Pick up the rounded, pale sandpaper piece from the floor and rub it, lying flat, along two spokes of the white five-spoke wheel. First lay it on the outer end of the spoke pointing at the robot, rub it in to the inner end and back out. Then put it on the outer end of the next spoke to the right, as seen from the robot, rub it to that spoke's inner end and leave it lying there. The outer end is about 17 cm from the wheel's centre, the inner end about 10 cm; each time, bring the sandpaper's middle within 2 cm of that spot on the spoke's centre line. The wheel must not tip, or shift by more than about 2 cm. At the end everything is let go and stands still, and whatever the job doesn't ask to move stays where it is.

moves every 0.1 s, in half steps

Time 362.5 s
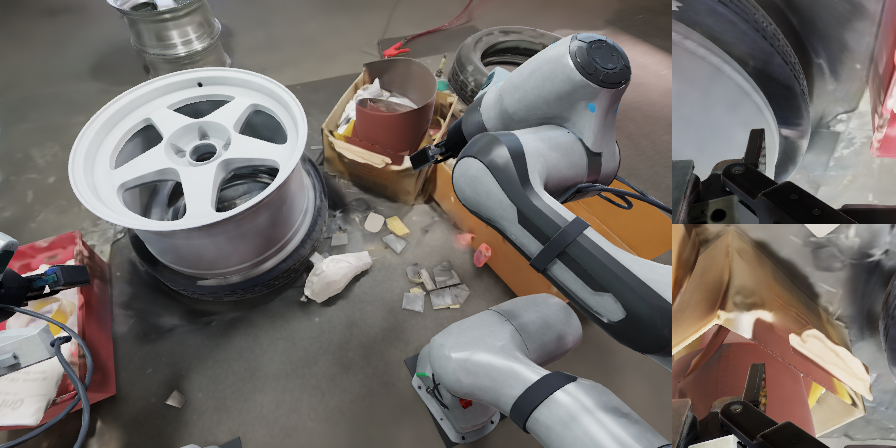C557 R547622367482588544407500462088e590582224 L381627299483590541408500461088e452580168

R490518513497504501500
R479534526494510500500
R464568546487522501500
R448596563480532501500
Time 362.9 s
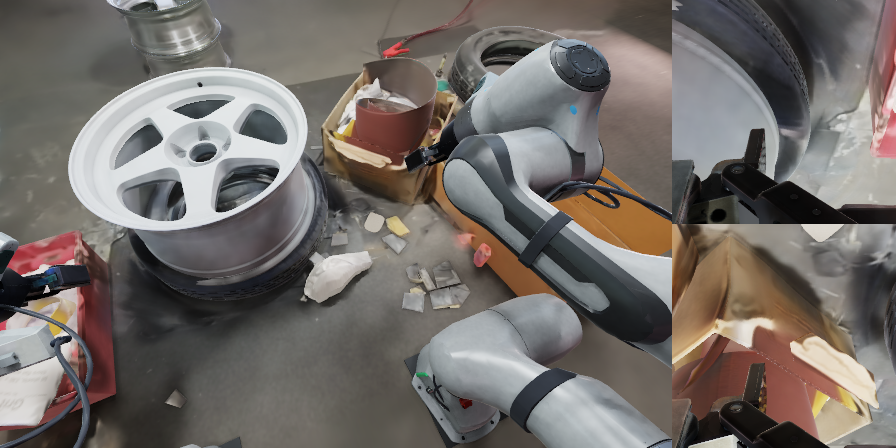C557 R545627370484589542406499466088e588578228 L381627299483590541408500461088e452580168

R443618572474540500500
R444630574470546501500
R451634573467552502500
R456630571467554502500
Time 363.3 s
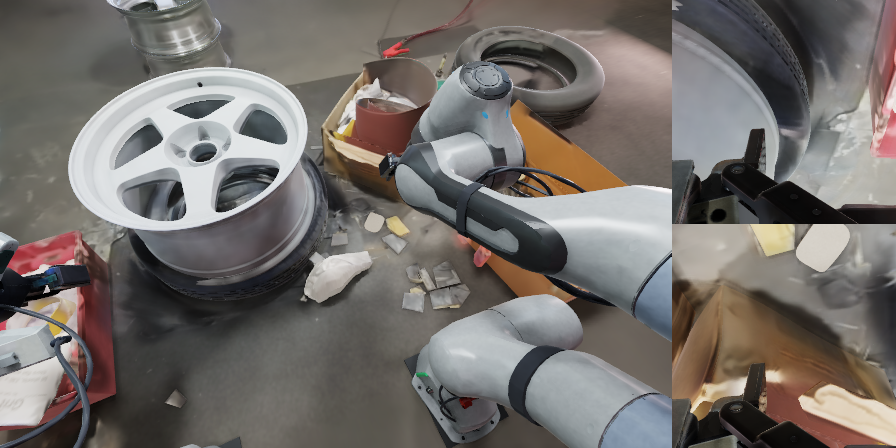C557 R538644376491594534401496484088e580565242 L381627299483590541408500461088e452580168

R459628568467556502500
R461628564466556504500
R461632560468556504500
R464634557468554504500
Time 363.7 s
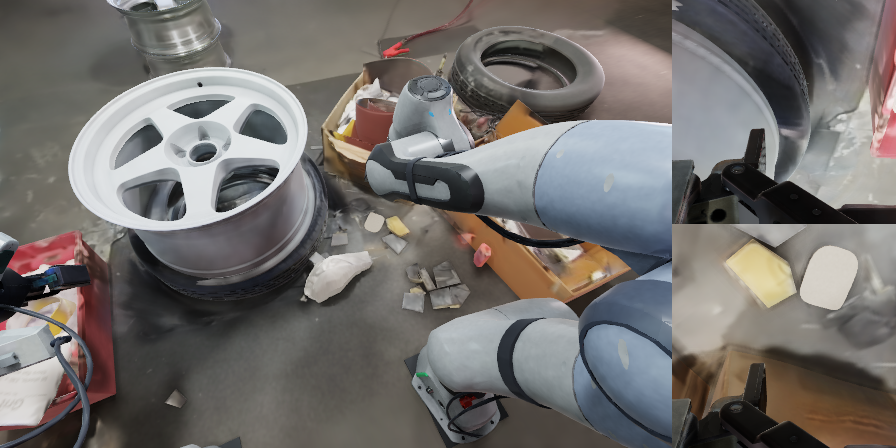C557 R533667383499599517401497514088e567556269 L381627299483590541408500461088e452580168

R466638551471550503500
R468640547472548504500
R473628541479540504500
R476618533483534504500
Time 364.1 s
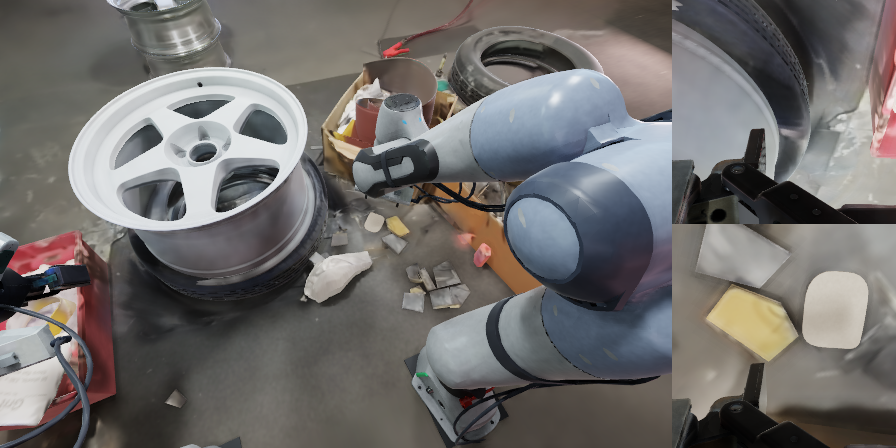C557 R530688388501600503406500535088e561556292 L381627299483590541408500461088e452580168

R481588527490522503500
R485564522495516502500
R489532517499510502500
R492510514501508503500
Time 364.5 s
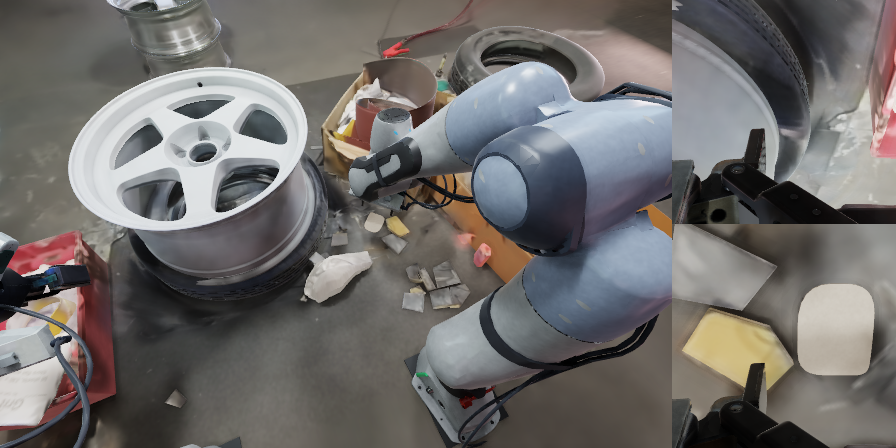C557 R528699390501600499408501540088e558559304 L381627299483590541408500461088e452580168

R493496512504506502500
R494492510504506502500
R494492509504506502500
R495492507
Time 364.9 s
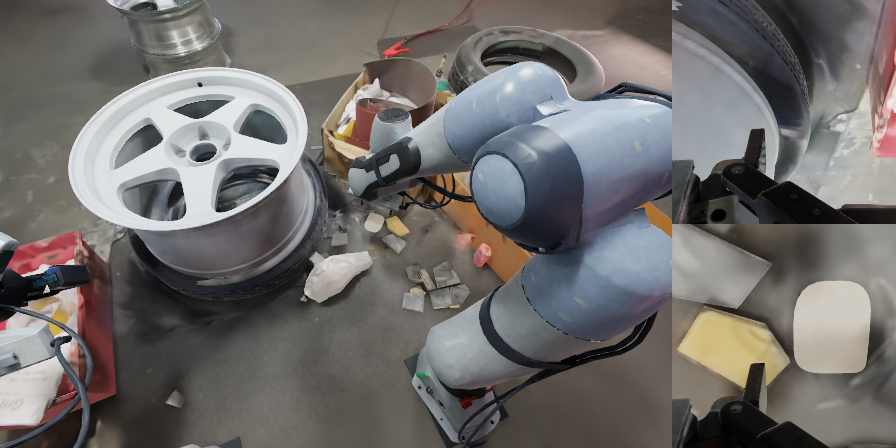C557 R528699390500600499409501541088e558559305 L381627299483590541408500461088e452580168

R498494506
R498494504
R499496502
hold
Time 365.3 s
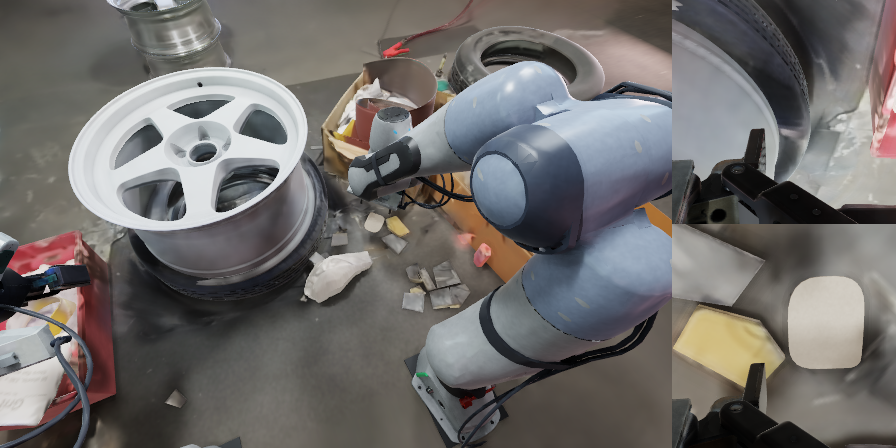C557 R527698391500600500410500543088e558559305 L381627299483590541408500461088e452580168

hold
hold
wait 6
R503520497500498500481
R505544498500498500481
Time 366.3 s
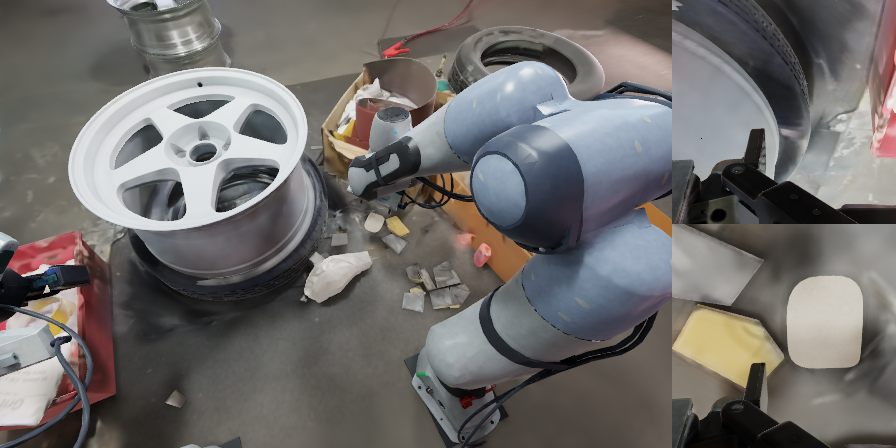C557 R527699391500600500410500543079e558559306 L381627299483590541408500461088e452580168

R508576497498498499482
R510606497498496499500
R509608499
R510600502
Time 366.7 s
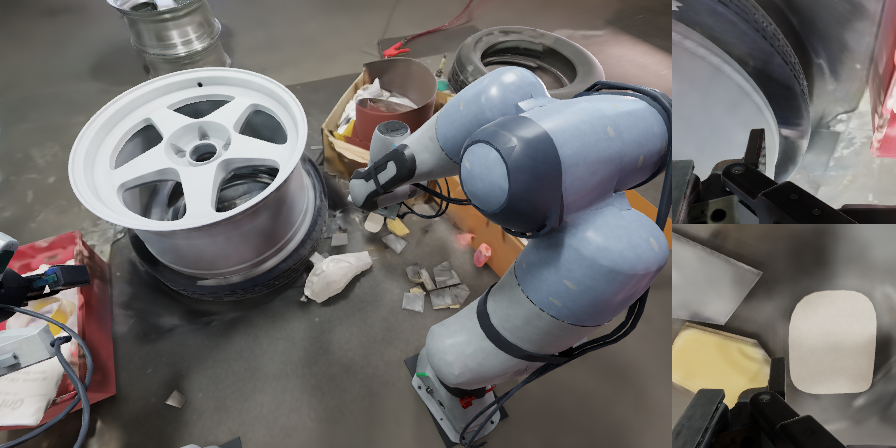C557 R527708390499600501409499542069e557561311 L381627299483590541408500461088e452580168

R509578504
R508554507
R507536509
R506526511
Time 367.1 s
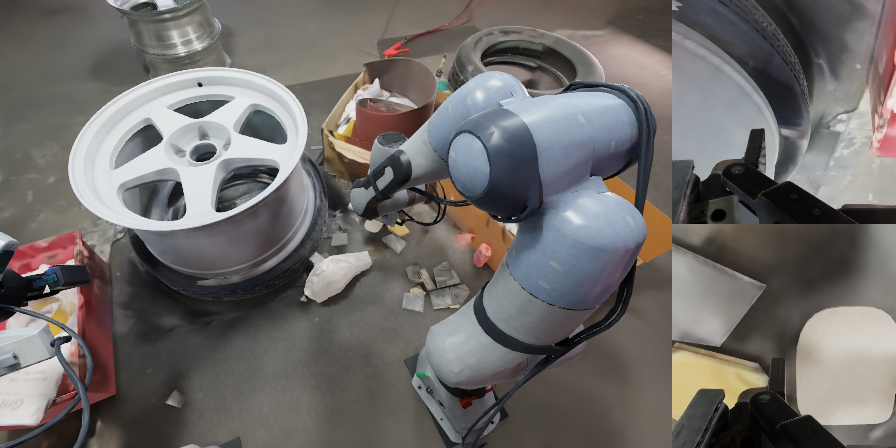C557 R528715390498600500409499542069e556564317 L381627299483590541408500461088e452580168

R504520510
R505520509
R505520509
R505520509
R505520509
R503520508
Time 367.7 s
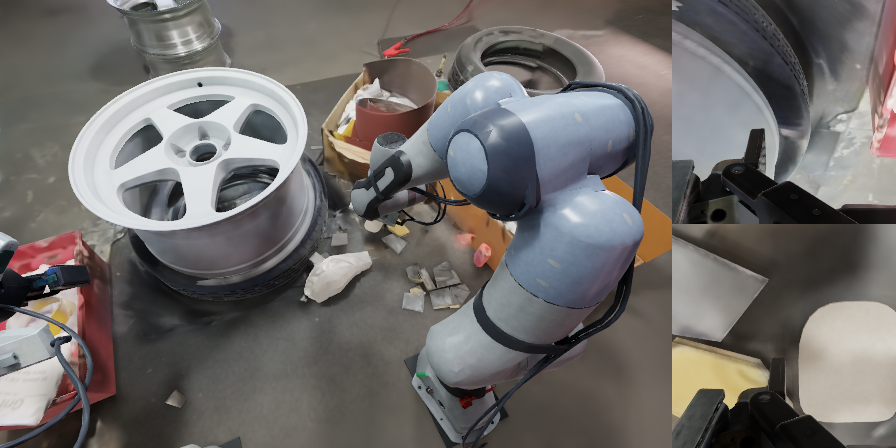C557 R529716390499600500409499542069e556565318 L381627299483590541408500461088e452580168

R500516504
R497510503
R497502501
R498496499
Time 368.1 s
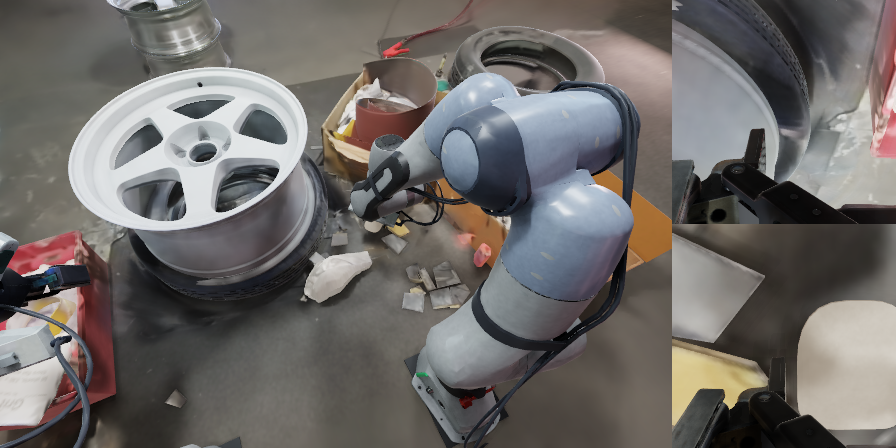C557 R528718391500600500409500541069e555566320 L381627299483590541408500461088e452580168

R501494498
R502494496
R503494497
R502494496
R502494496
R502494496
R502494496
R502494496
R502492496500500500460
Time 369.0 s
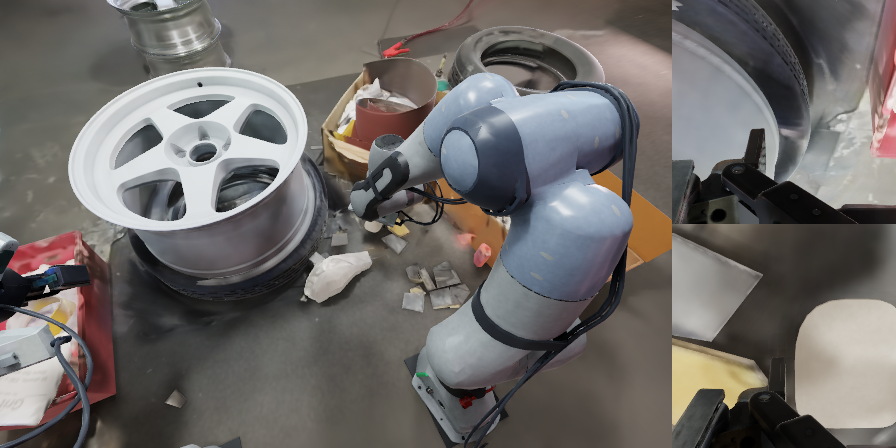C557 R528718391500600500409500541068e555566320 L381627299483590541408500461088e452580168

R502490496500500500460
R502492496500500500460
R502494494500500500460
R503498493498500499460
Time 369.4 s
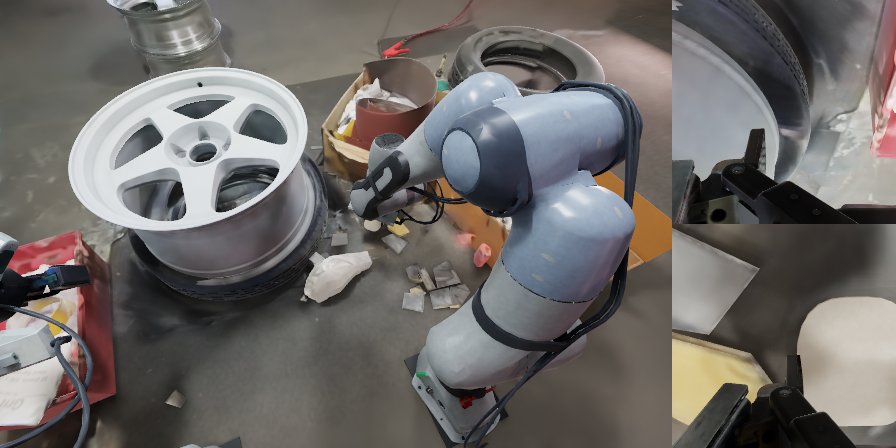C557 R528717392500600501409500541054e555566320 L381627299483590541408500461088e452580168

R504500491498500499460
R504478491
R504458491
R500412494
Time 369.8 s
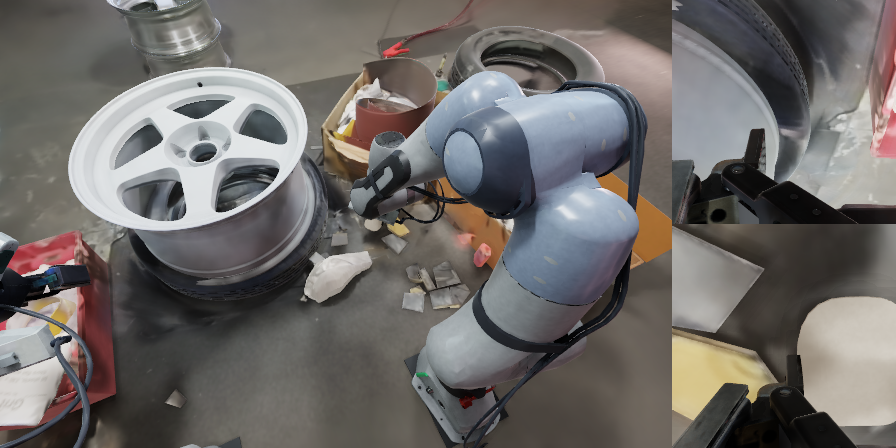C557 R529715392501600500409500541054e556564317 L381627299483590541408500461088e452580168

R499372493
R494346489499498502490
R487332484500496504490
R479332478502490505490
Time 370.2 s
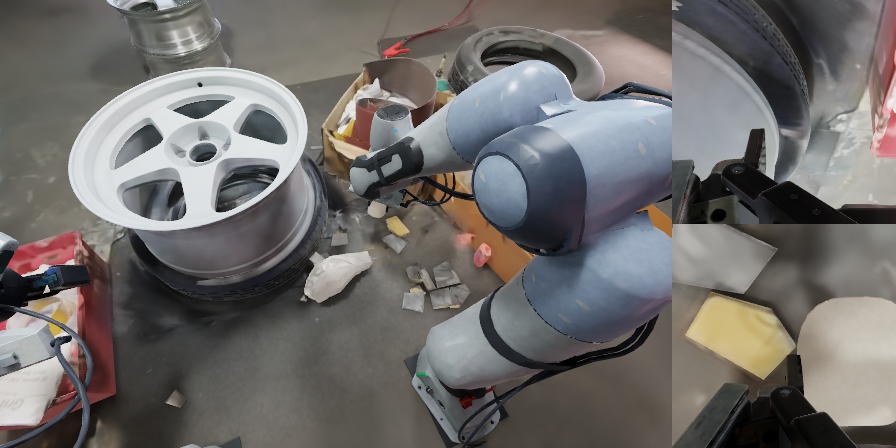C557 R530694391503600501409502542054e559558302 L381627299483590541408500461088e452580168

R472338473502486505490
R465346469501482507490
R457350467501480507490
R453352468501478507490
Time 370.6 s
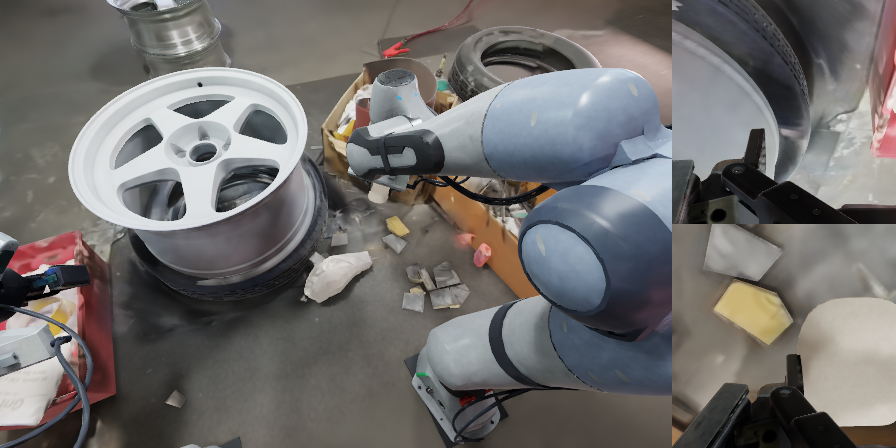C557 R527671387504600504407502536054e563555283 L381627299483590541408500461088e452580168

R447352470501476507490
R441352470501474509490
R435352469501474509490
R429354469501472509490
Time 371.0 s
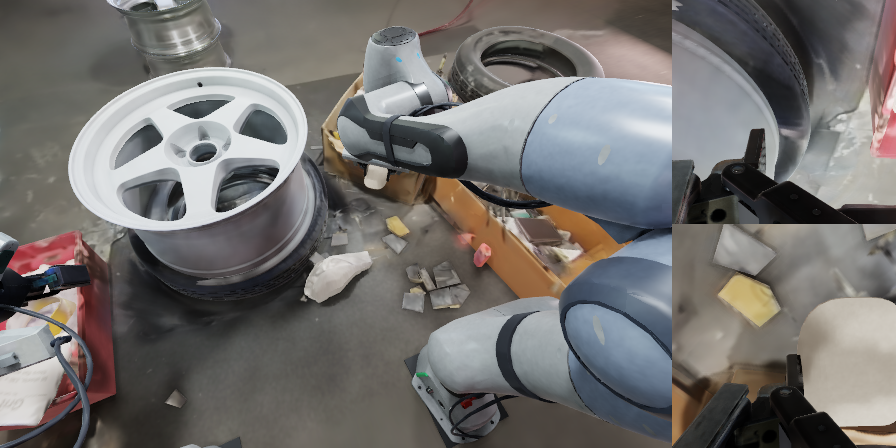C557 R522649382504600507404502528054e566555271 L381627299483590541408500461088e452580168

R422356468501472507490
R413360469501470507490
R406364470500470506490
R397370471499470508490
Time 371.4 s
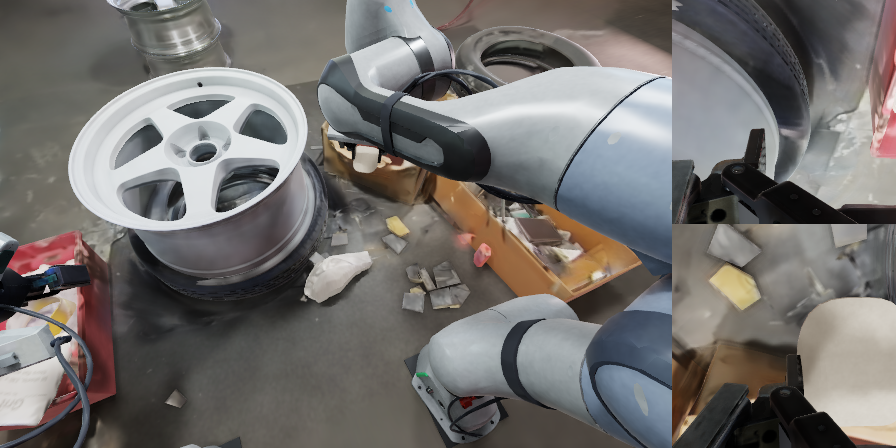C557 R513628377504599511402502518054e568556264 L381627299483590541408500461088e452580168

R388376472499470508490
R374390470499468508490
R365400466497468507490
R350424460496468505490
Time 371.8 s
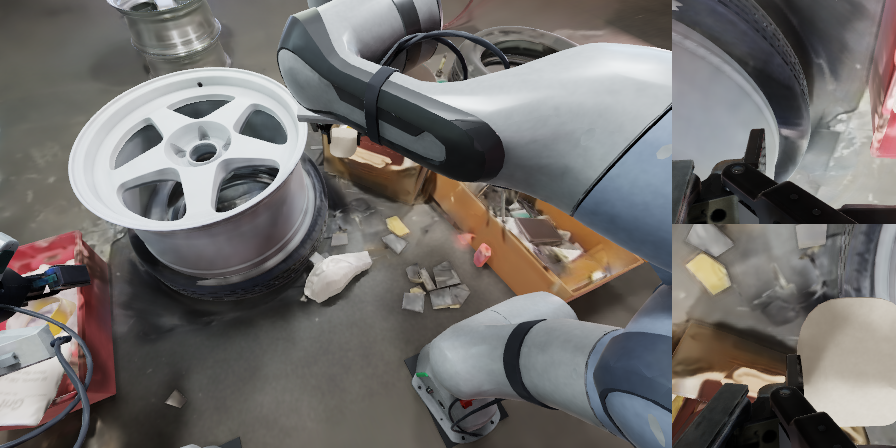C557 R499610370502599515400501507054e567556263 L381627299483590541408500461088e452580168

R337442460496470505490
R326466460493472506490
R322484460491474505490
R323500458491476505490
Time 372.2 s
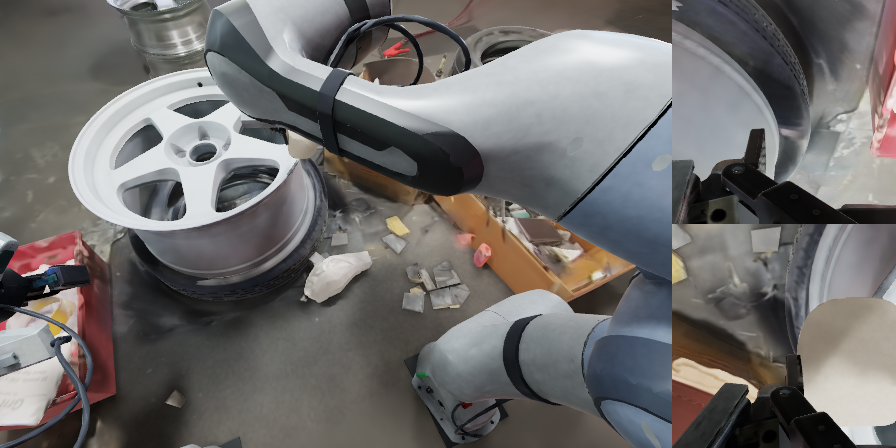C557 R479604362500598519400501495054e564556267 L381627299483590541408500461088e452580168

R323508456492478503490
R326516455493478501490
R328522456495480502490
R328528456497480503490
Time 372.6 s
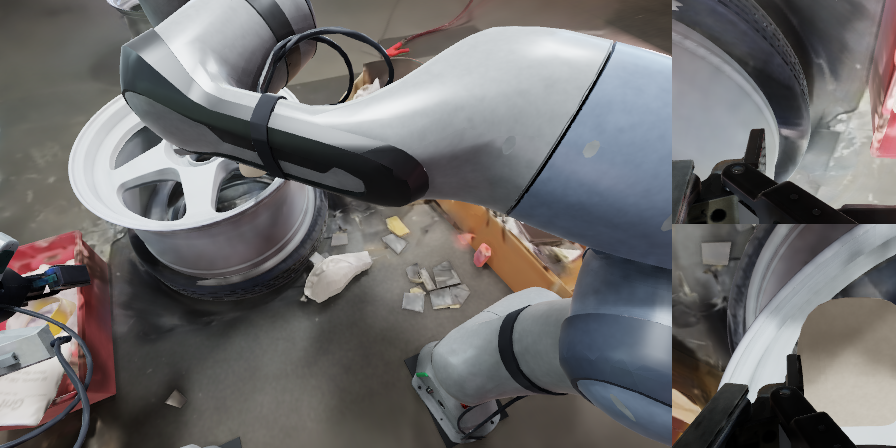C557 R458605352499598519401502486054e558555274 L381627299483590541408500461088e452580168

R327534458497482503490
R340536463495486502490
R351536467494488504490
R376530480491492505490
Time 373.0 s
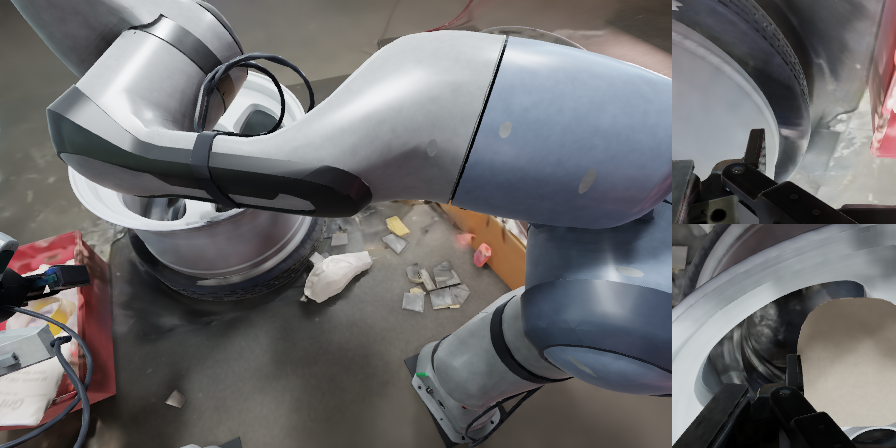C557 R440610343499598521402503481054e551556283 L381627299483590541408500461088e452580168

R398524491491494505490
R426514500491496505490
R446508506491496505490
R460506508492496503490
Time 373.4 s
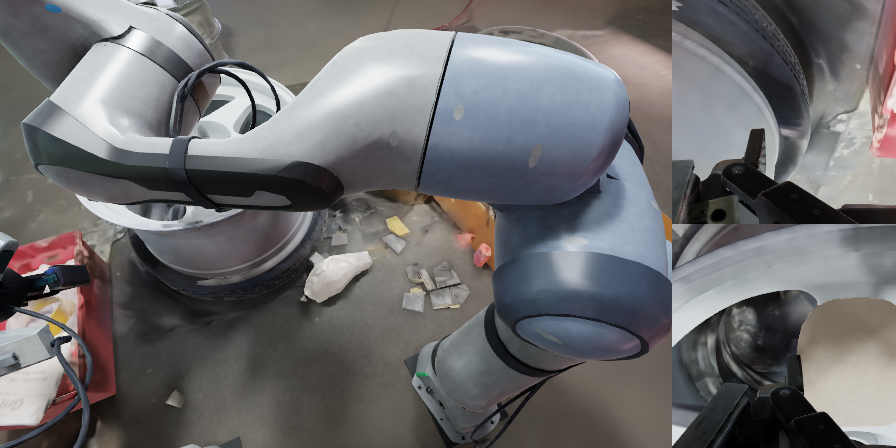C557 R432612342498598520402502480054e546557288 L381627299483590541408500461088e452580168

R467504508492496503490
R470506505493496501490
R470506505493496501490
R472508506493496501490
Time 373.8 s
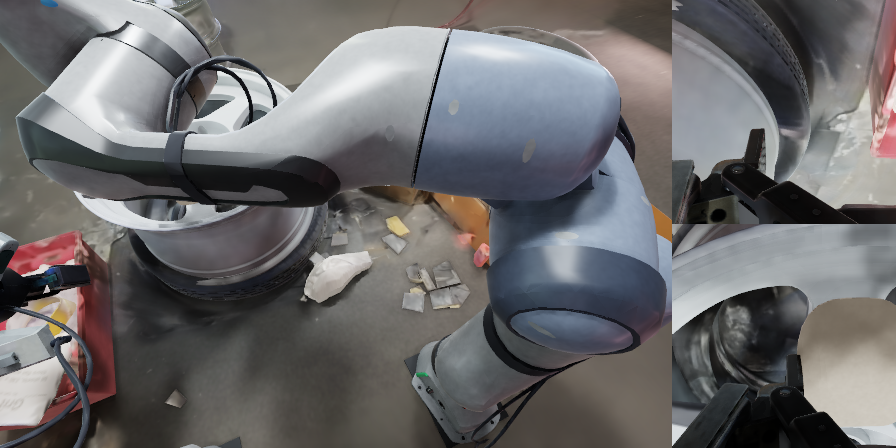C557 R430611342497598519402501480054e545558289 L381627299483590541408500461088e452580168

R481510505494496500490
R488508504
R497504503
R501498498
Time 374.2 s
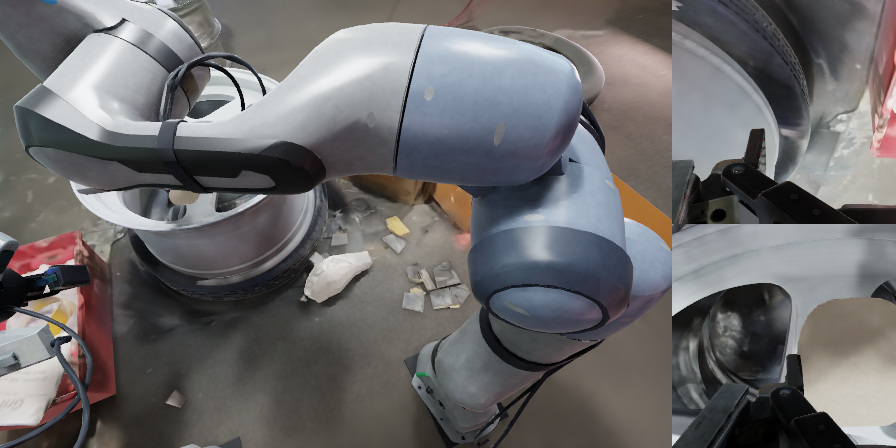C557 R428613343497599516402500479054e543559292 L381627299483590541408500461088e452580168

R506494496
R508494497
R507496499
R509498499
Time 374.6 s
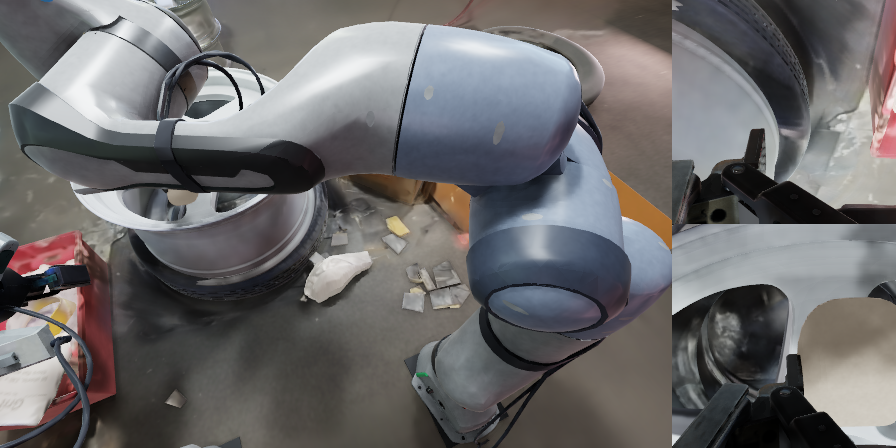C557 R427612343497599516402500479054e542559292 L381627299483590541408500461088e452580168

R508498501
R508498501
R508498501
R508498501
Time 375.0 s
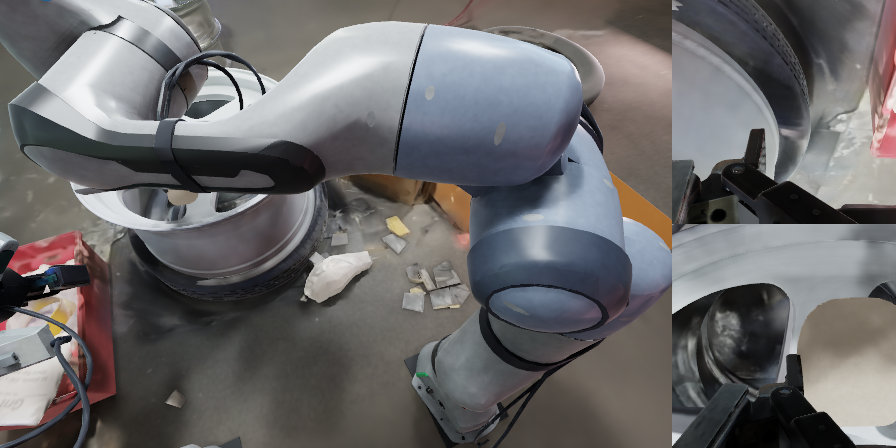C557 R428612343497599516402500478054e542559292 L381627299483590541408500461088e452580168

R508500501
R506502500
R506504502
R504504502
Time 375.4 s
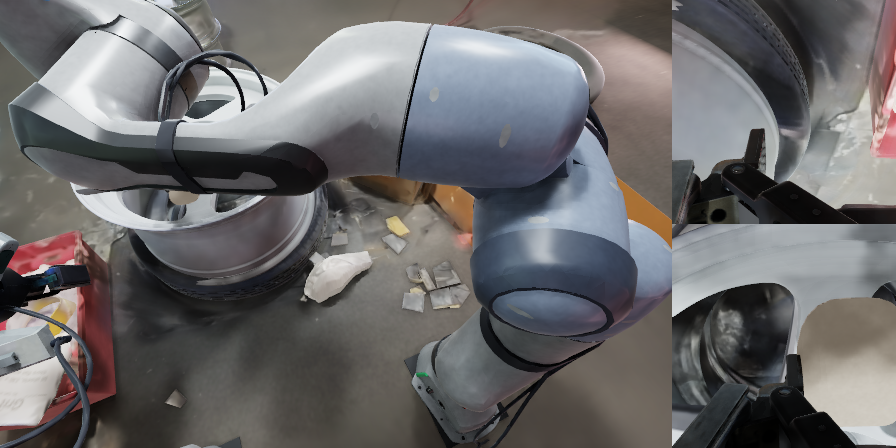C557 R428612343497599517402501478054e543559292 L381627299483590541408500461088e452580168

hold
hold
hold
hold
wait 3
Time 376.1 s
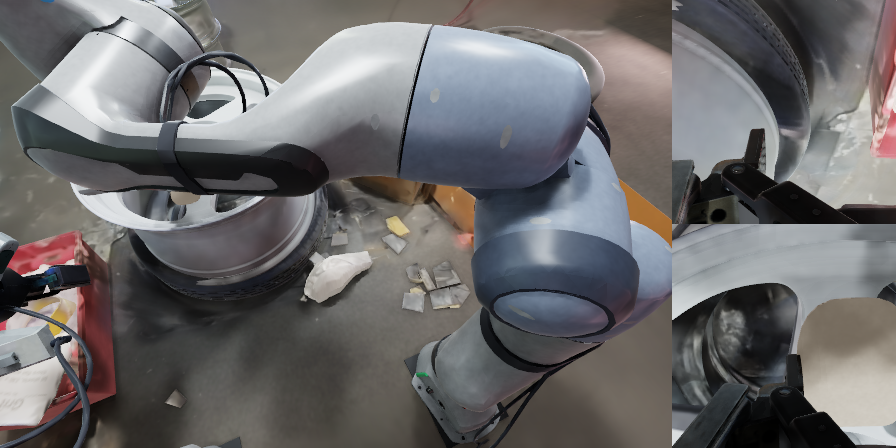C557 R429612343497599517402501478054e543559291 L381627299483590541408500461088e452580168

hold
hold
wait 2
R499530502502500501490
R498558504
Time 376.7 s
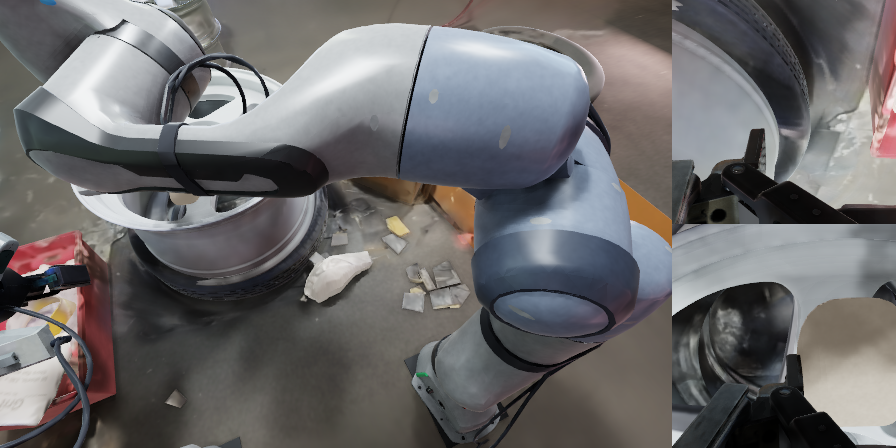C557 R428614343496598517402500478054e543559291 L381627299483590541408500461088e452580168

R500574504
R505576504
R507554505
R505534504
